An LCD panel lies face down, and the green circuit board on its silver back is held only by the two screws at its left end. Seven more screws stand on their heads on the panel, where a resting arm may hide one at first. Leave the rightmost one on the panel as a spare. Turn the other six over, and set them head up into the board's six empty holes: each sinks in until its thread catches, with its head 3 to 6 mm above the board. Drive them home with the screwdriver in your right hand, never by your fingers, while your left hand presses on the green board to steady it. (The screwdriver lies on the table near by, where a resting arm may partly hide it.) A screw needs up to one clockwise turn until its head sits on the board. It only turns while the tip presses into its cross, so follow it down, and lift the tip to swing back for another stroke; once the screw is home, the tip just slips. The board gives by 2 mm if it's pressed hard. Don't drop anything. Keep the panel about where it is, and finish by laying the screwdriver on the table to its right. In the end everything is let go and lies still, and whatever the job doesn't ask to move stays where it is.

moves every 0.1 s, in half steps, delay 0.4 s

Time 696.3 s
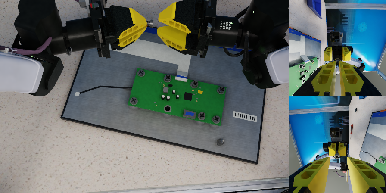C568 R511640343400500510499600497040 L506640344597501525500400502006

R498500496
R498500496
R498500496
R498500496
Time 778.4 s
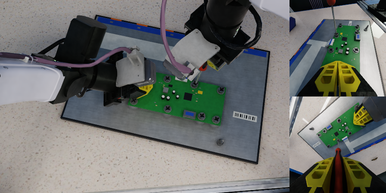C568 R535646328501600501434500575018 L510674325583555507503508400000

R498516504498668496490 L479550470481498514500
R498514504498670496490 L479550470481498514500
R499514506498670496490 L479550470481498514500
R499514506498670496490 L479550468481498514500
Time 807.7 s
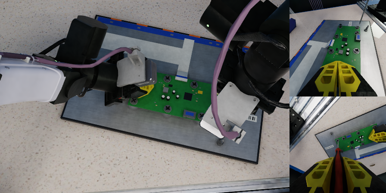C568 R545644308498600505414496550018 L511674326583555508503509400000

R515462534497510510490 L475552467478498516500
R503478512497500508490 L475552467478498516500
R490490499497494506490 L475550467478498516500
R486496501500492504490 L475552467478498516500
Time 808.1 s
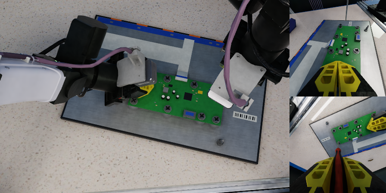C568 R548641320498600507416495554018 L511674326583555508503509400000

R483500504504492504490 L475552467480498516500
R483502504502492502490 L475552467478498516500
R485508505500492502490 L475552467480498516500
R489512505496494500490 L475550467480498516500
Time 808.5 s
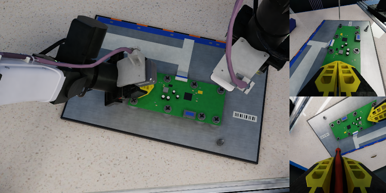C568 R550642324499600505418496557018 L511674326583555508503509400000

R491510505496494500490 L475552467478498516500
R494502503 L475552467478498516500
R494500501500494502490 L475552467478498516500
R494504501498494502490 L475550467480498516500
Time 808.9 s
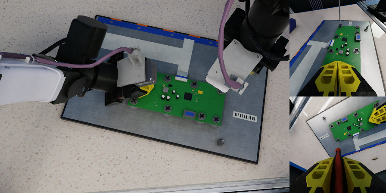C568 R548644325501600503417499556018 L511674326583555508503509400000

R494510503494496499490 L475550467480498516500
R494516503494496499490 L475550467480498516500
R494514503494494499490 L475550467478498516500
R494514501494494499490 L477550468478498516500
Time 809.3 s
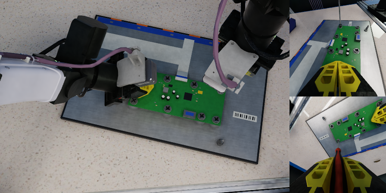C568 R548646325502600501417501556018 L511674326583555508503509400000

R494514501494496499490 L477550468480498516500
R494514501494496499490 L477550468480498516500
R494514501494496499490 L477550468478498516500
R494514501496496500490 L477550468478498516500
R494514501496496500490 L477550468480498516500
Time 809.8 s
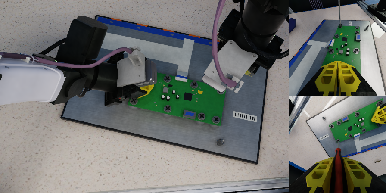C568 R548646325502600501417502556018 L511674326583555508503509400000

R494514501496496500490 L477550468480498516500
R494514501496540500490 L477550468480498516500
R494514501496586500490 L477550468478498516500
R494514501496624500490 L477550468478498516500
R494514501498646498490 L477550468480498516500
R494514501498656498490 L477550468480498516500
R494514501498662498490 L477550468480498516500
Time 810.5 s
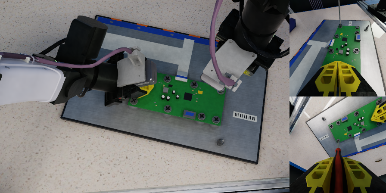C568 R548646325503600501422502563018 L511674326583555508503509400000

R494512503498664500490 L477550468478498516500
R492512503500666500490 L477550468478498516500
R492512503500666498490 L477550468480498516500
R493512505500666498490 L477550468478498516500
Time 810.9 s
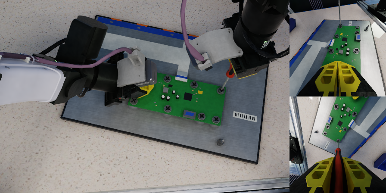C568 R548647325503600499477502597018 L511674326583555508503509400000

R493510505500666498490 L477550468480498516500
R493510505500668498490 L477550468478498516500
R493510505502668498490 L477550468478498516500
R493510507502668498490 L477550468480498516500
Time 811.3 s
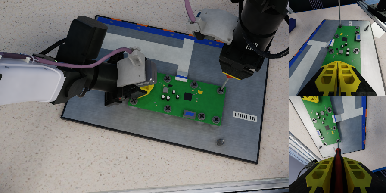C568 R547647324502600497553501585018 L511674326583555508503509400000

R495508508502668498490 L477550468478498516500
R495508508502668498490 L477550468478498516500
R497508508502668498490 L477550468478498516500
R497508508502668496490 L477550468478498516500
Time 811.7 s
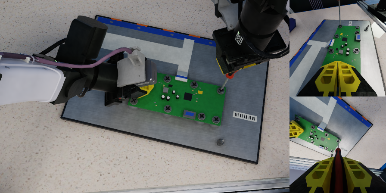C568 R547647324501600497597500522018 L511674326583555508503509400000

R499508508502668496490 L477550468480498516500
R499506506502668496490 L475550467478498516500
R498506502502622496490 L477550468480498516500
R496506498500576498490 L477550468480498516500
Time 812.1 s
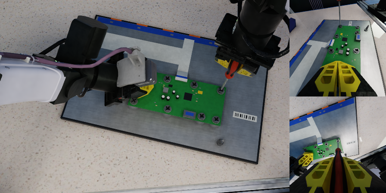C568 R546647325500600497584499446018 L511674326583555508503509400000

R498506498500538498490 L475550467478498516500
R498506496500520500490 L475550467478498516500
R498506496500510500490 L475550467480498516500
R498506496 L475550467480498516500
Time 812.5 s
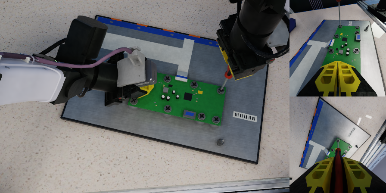C568 R546647326499600499530499404018 L511674326583555508503509400000

R498506498 L477550468478498516500
R500506498 L477550468478498516500
R500506498 L475550467478498516500
R500506498 L475550467480498516500
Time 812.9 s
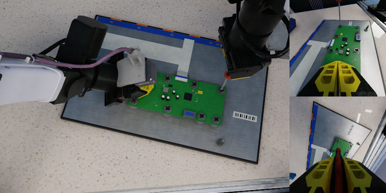C568 R546647326499600499518499402018 L511674326583555508503509400000

R501480494507500507490 L477550468478498516500
R503456492517500512490 L477550468478498516500
R503446490521500514490 L475550467478498516500
R503436492523500516490 L475552467478498516500
R500444496521454512490 L475552467480498516500
R500458498518410506490 L475550467480498516500
